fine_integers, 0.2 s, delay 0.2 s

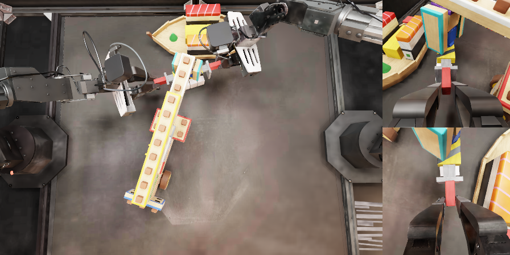R 218 -63 99, -14 48 -86, 96 28 0, 12. L 170 108 99, 23 -84 -49, -96 -26 0, 12. Camera -29 15 697, 13 0 -99, -1 -100 0
21829,-6340,9874,-16117,-21522,-4380,1156,16962,10817,9886,18193,-13850,10559,1156

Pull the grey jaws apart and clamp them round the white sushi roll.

22254,-6541,9795,-16259,-21455,-4396,476,17314,11011,9906,18323,-13736,10634,412
